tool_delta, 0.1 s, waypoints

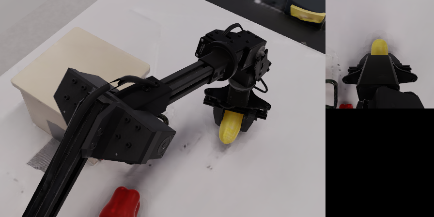R 113 584 412, 1 100 0, 94 -1 -34, 29. Camera 615, 0 80 59, 100 0 0

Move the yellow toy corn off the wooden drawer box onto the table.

R500500512500500502487
